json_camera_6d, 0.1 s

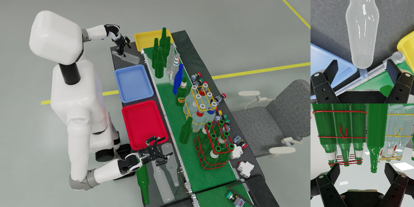R 72 216 1035, 91 -34 23, -41 -76 49, 88. L -218 -406 1589, 38 51 77, 42 -84 35, 88. Camera 1215, 0 -55 -84
{"right": {"position": [0.072, 0.216, 1.035], "rotation": [-0.004, 0.545, 0.839, -0.412, -0.765, 0.495], "gripper": 0.088}, "left": {"position": [-0.218, -0.406, 1.589], "rotation": [-0.824, -0.192, 0.533, 0.419, -0.839, 0.346], "gripper": 0.088}}

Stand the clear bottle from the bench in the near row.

{"right": {"position": [0.072, 0.216, 1.035], "rotation": [-0.004, 0.545, 0.839, -0.413, -0.764, 0.495], "gripper": 0.088}, "left": {"position": [-0.222, -0.404, 1.600], "rotation": [-0.833, -0.182, 0.522, 0.416, -0.829, 0.374], "gripper": 0.088}}
